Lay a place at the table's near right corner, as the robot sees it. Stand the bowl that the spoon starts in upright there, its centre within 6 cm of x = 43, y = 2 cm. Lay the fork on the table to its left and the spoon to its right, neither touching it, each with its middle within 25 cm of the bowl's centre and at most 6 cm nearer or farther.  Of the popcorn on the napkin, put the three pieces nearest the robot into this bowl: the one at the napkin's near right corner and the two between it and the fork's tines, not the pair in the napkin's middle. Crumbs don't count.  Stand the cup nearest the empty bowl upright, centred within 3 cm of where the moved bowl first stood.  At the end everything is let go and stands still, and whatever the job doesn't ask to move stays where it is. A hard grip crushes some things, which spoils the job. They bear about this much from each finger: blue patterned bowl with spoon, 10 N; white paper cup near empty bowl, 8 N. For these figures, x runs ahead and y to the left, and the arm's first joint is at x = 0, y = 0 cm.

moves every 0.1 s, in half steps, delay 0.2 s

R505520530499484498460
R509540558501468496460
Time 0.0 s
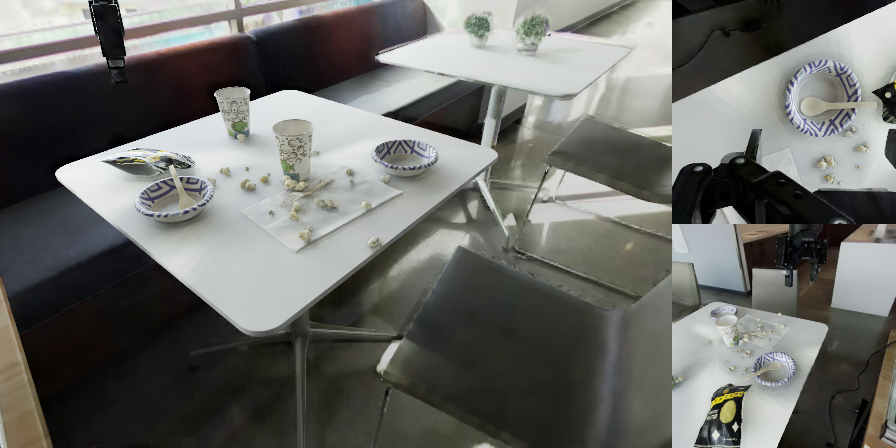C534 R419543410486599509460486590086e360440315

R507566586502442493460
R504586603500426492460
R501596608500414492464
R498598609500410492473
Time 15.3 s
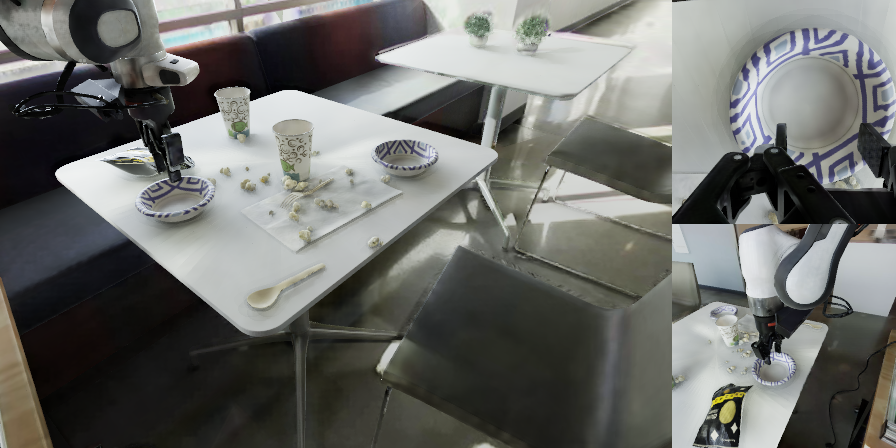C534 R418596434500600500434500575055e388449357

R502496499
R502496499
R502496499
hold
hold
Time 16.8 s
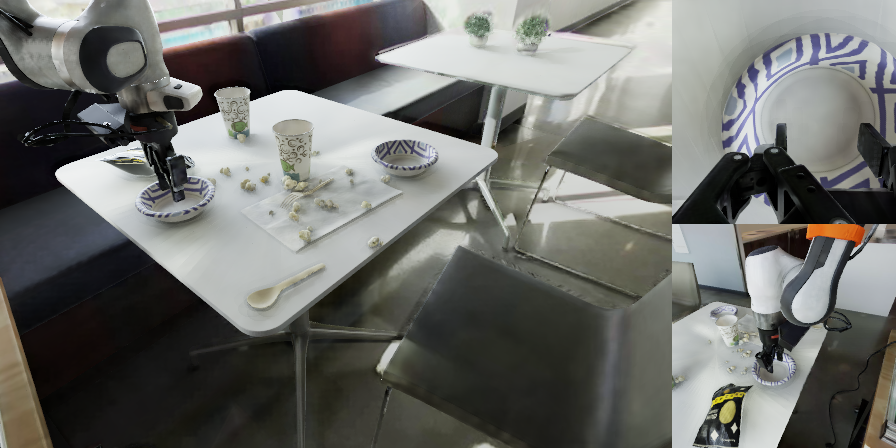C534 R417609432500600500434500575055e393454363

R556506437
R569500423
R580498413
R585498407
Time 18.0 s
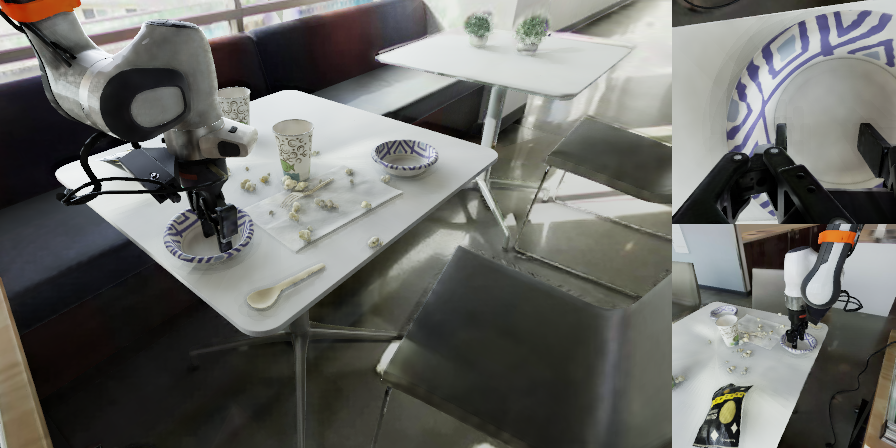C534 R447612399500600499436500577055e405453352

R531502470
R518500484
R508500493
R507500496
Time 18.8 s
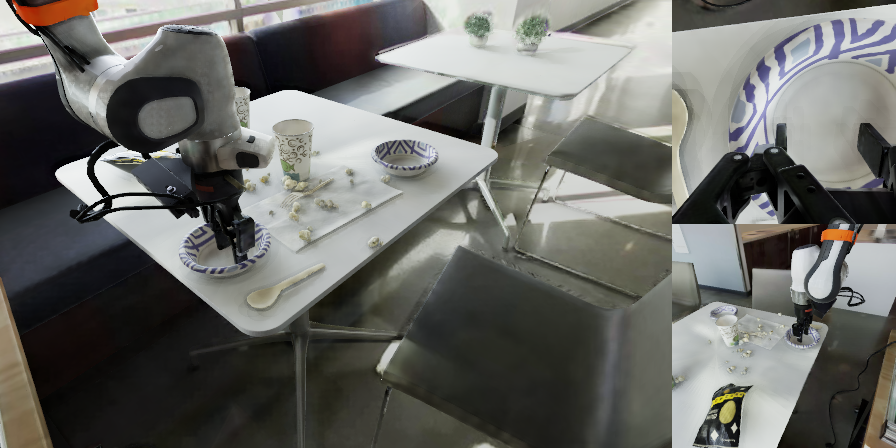C534 R453612393500600500435500576055e407453350

hold
hold
hold
hold
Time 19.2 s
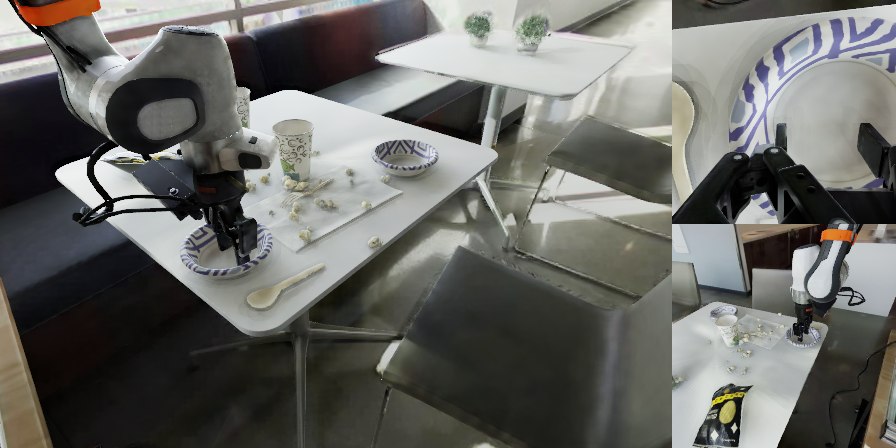C534 R454612393500600500434500575055e407453350

hold
hold
hold
R497474497
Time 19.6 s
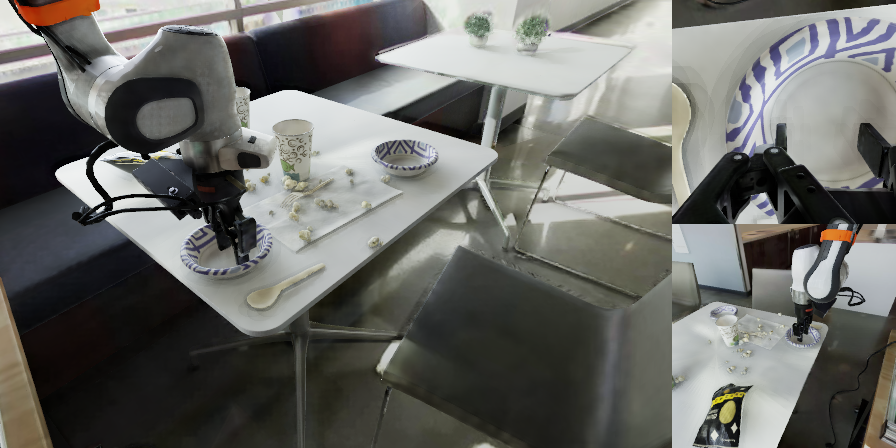C534 R453612393500600500434500575055e406452349

R494446494
R520432532501498502481
R546426568499496502481
R577456629499492502484
R600492679497488503494
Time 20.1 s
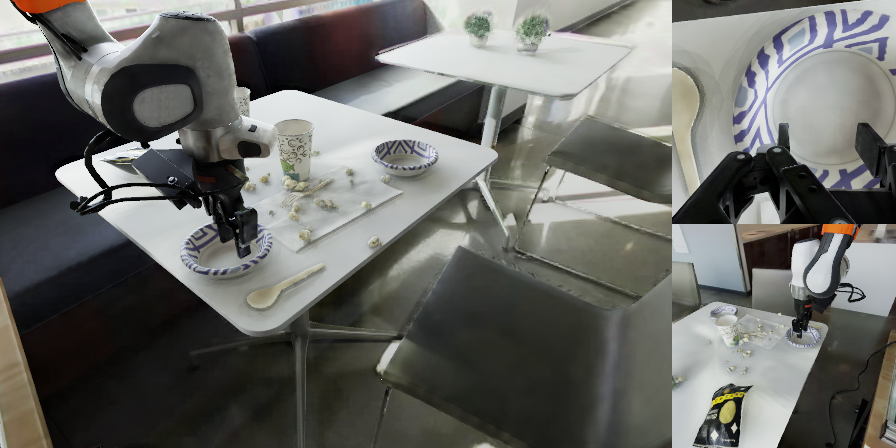C534 R456605396502600501434500575042e405451349

R601516695497486505500
R595536697495486506500
R581538670494488506500
R571530646494490506500
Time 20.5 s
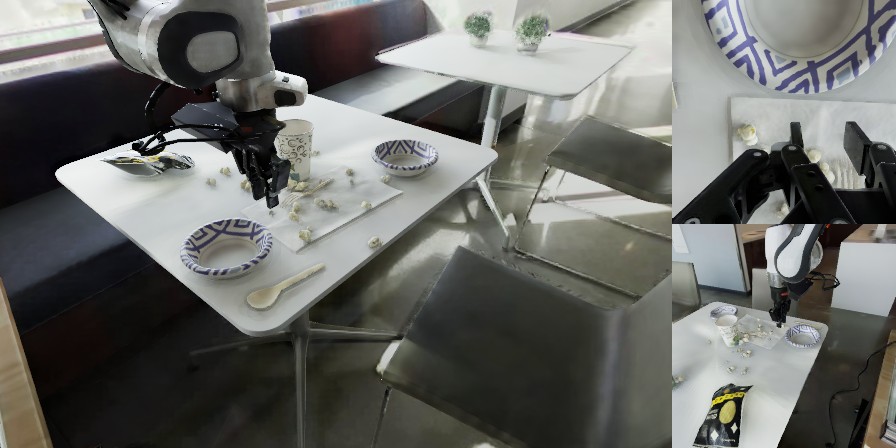C534 R469598420503600503429500570036e407455354

R546514597493492504500
R526500557495492504500
R514500525494494502500
R509502508494496502500
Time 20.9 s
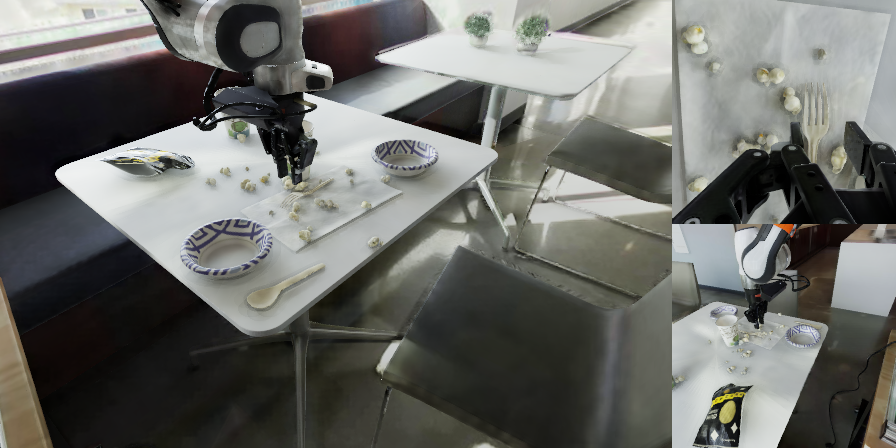C534 R475599438501600503426499567036e413464363

R509506502494498502500
R506508500494498502500
R506508500494498502500
R506508500494498502500
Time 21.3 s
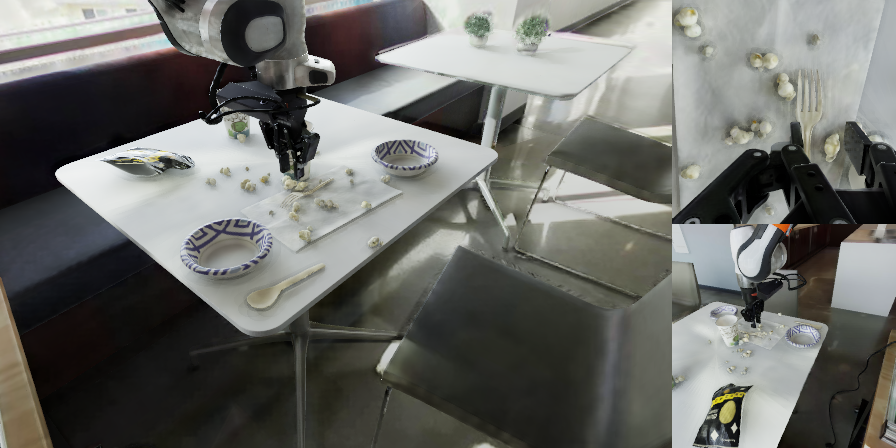C534 R475599439501600502425499566036e413465364

R507510502
R507510502
R507508502
R504506501
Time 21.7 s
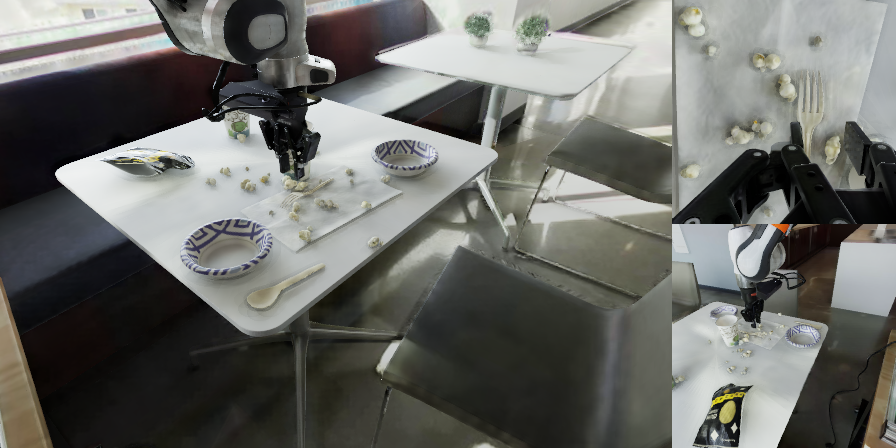C534 R476599439500600500424500565036e414465364

hold
hold
R496496501
R498496499
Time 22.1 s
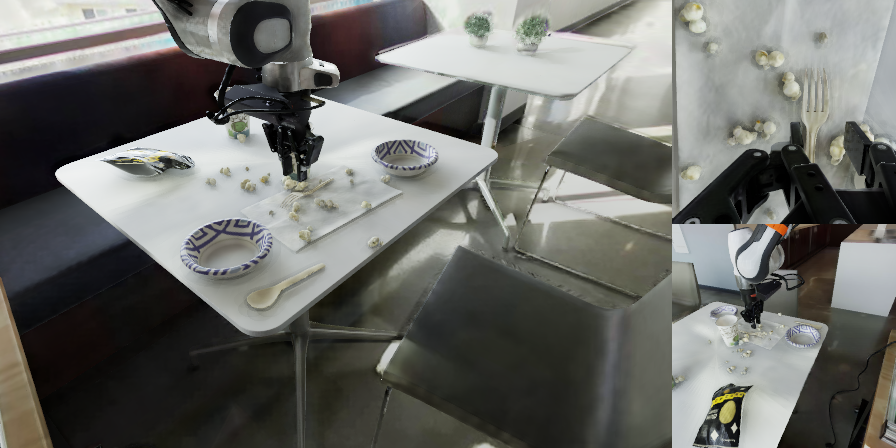C534 R476600439500600500425500566036e415466364

R498496499
R499496496
R499496496
R499496496
R499496496
R512520511
R524544524500496500500
R524564524
R518582519
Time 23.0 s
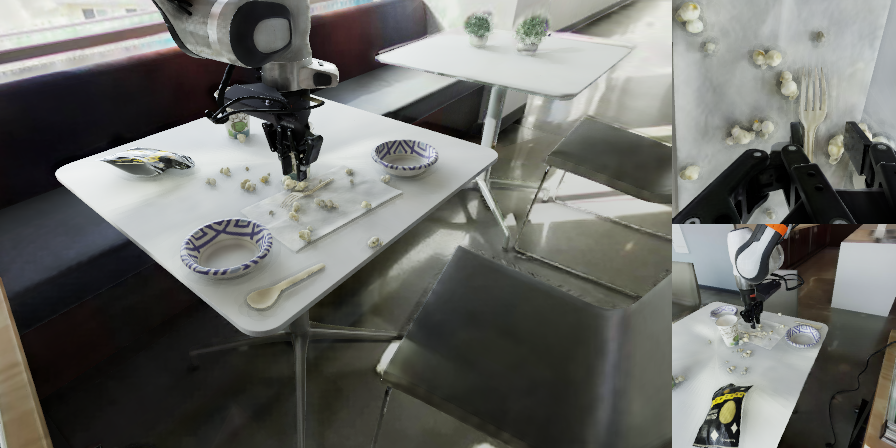C534 R477601440500600500425500566036e416468365

R506576506
R499562496
R501538498
R504520501
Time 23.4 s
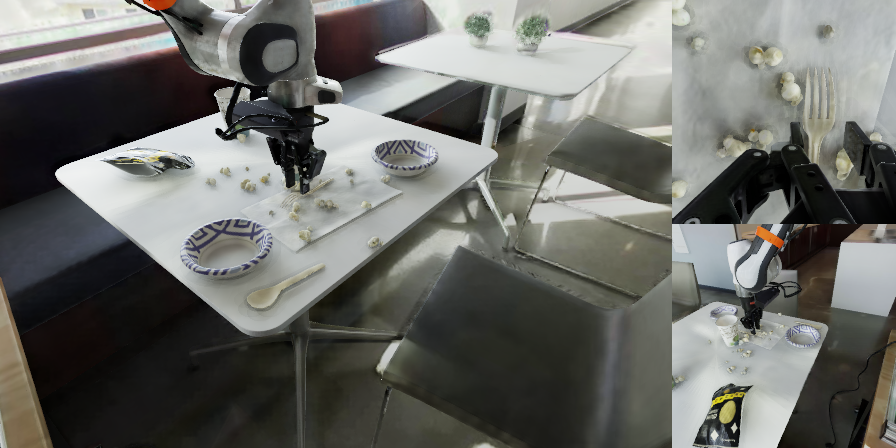C534 R477610440498600499424499565036e419472367

R507510502
R507508502
R504508499
R501508498
